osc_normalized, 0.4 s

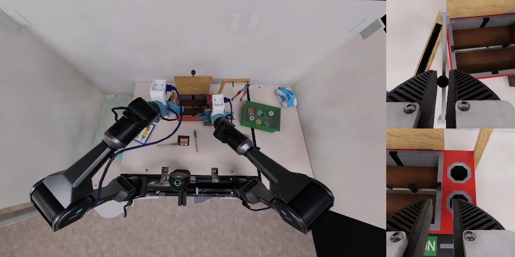R 391 -121 125, 69 4 -72, 8 -100 2, 21. L 365 95 202, 54 -8 -84, -8 -100 4, 12. Camera 115 -16 691, 28 -1 -96, 2 -100 1

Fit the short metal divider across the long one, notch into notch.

[-0.195, -0.265, 0.138, 0.006, -0.026, 0.008, 0.56, 0.114, -0.329, -0.134, -0.003, 0.038, 0.055, 1.00]
